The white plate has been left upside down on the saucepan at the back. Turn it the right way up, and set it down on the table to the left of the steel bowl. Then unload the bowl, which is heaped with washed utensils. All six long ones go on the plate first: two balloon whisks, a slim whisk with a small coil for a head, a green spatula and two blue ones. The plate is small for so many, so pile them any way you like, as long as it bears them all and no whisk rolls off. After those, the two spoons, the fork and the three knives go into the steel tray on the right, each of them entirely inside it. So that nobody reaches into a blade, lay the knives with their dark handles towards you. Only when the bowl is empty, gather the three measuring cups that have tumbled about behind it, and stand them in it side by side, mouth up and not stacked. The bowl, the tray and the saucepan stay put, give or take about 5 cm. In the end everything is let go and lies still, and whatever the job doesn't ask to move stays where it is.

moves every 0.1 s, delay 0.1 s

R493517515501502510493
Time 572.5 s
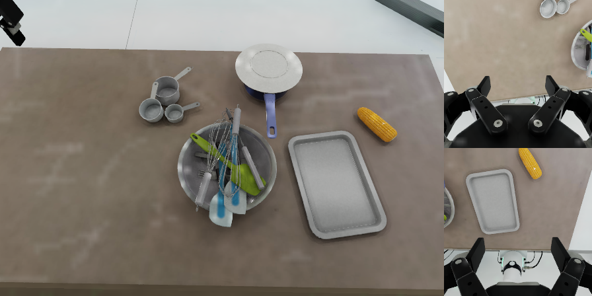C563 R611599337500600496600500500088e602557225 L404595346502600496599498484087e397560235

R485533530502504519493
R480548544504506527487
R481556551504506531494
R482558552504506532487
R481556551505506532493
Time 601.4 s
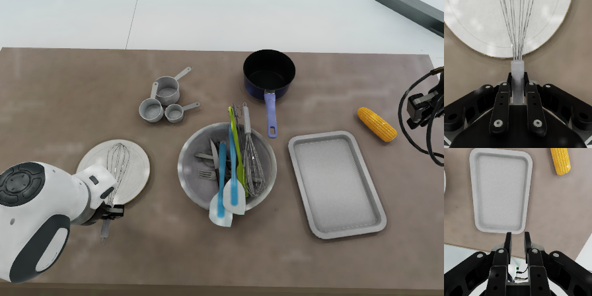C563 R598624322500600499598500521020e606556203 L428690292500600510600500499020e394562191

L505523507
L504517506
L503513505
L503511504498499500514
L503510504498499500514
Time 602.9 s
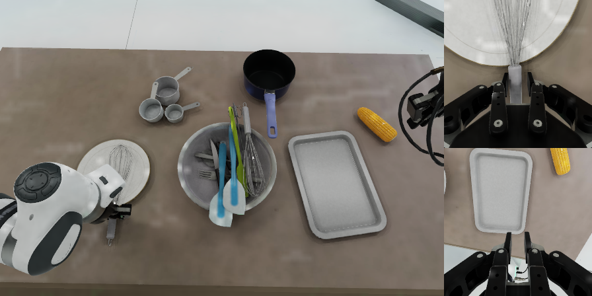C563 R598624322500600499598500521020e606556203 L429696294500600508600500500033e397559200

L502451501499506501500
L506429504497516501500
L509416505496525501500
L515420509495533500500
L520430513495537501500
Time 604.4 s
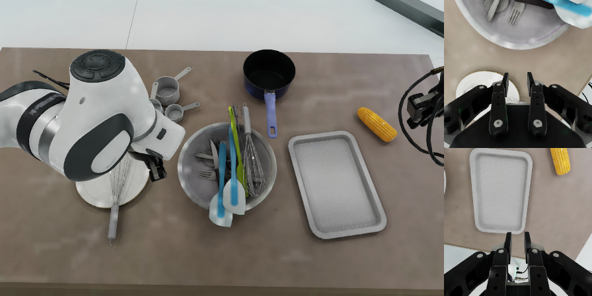C563 R598624322500600499598500521020e606556203 L468662317504600499521499402033e402559222

L542501547500551506500
L541501546498551508500
L542501546496550510500
L544501547495550510500
L545502548495550511500
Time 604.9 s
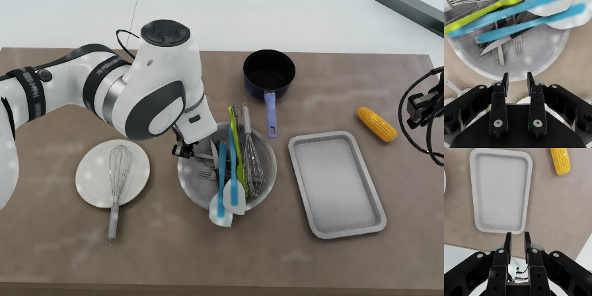C563 R598624322500600499598500521020e606556203 L487662330499600496459496409033e414565242

L545502549495550511500
L545502550495550511500
L545501551495550511500
L545502551495550511500
L542502549496545510500
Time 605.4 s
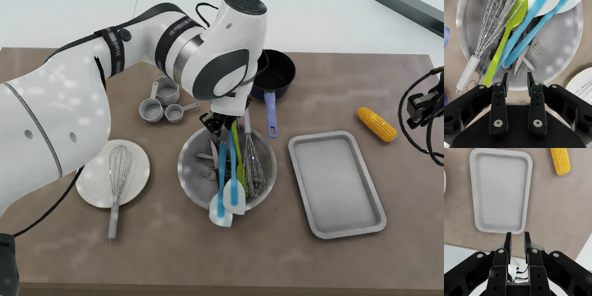C563 R598624322500600499598500521020e606556203 L505662343487599493414486451033e430581261

L533503540498535508500
L527507535499527507500
L517509527500520506500
L517513527502523505500
L511510521504518504500
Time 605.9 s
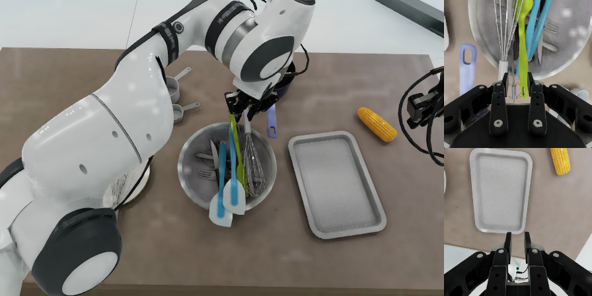C563 R598624322500600499598500521020e606556203 L517665352481598494403480485033e445605271

L505506516504512504500
L499501510504506504500e516533500
L495495507504504505500
L494493505503504504500
L494494504503503504500
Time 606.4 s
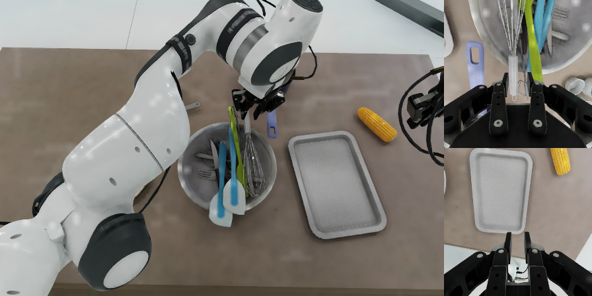C563 R598624322500600499598500521020e606556203 L519668355481598498402480493033e451618273

L495496503502503504500
L498499501502502503500
hold
hold
hold
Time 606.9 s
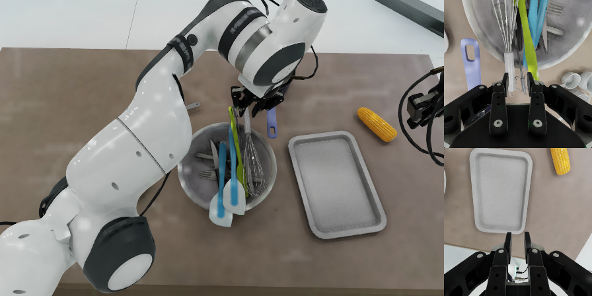C563 R598624322500600499598500521020e606556203 L519667356478597501403478495033e452619272

hold
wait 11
L502506502504501501500
L504509505505501502500
L505513504508502501500
L509519504511503501500e477440492
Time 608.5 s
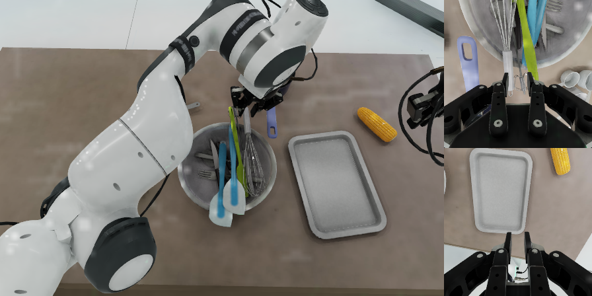C563 R598624322500600499598500521020e606556203 L519668358476597504403476495033e452617272

L508521502513503502500e475435490
L501514495510501502500e478442490
L496507489506499502500
L494500489503498501500
L495498494502497500500
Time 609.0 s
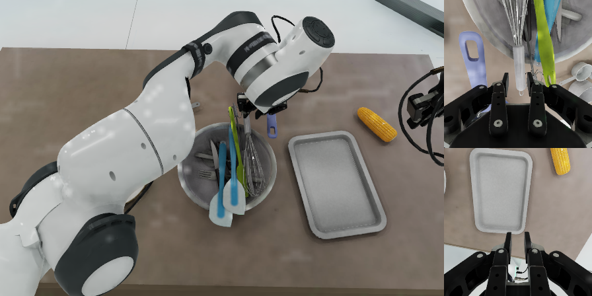C563 R598624322500600499598500521020e606556203 L521674359475596514403475497033e448607271

L498499497502497500500
L500501499502497499500
L501503498
L501503498
L500501498
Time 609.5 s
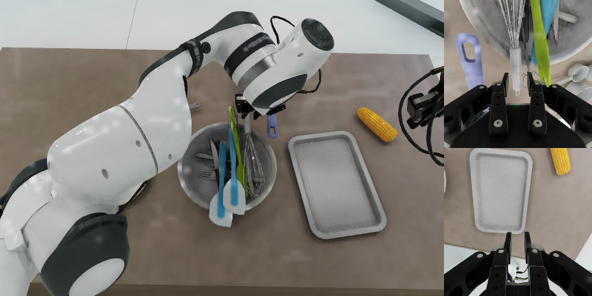C563 R598624322500600499598500521020e606556203 L520674359475596515403476495033e446604270

hold
hold
hold
hold
hold
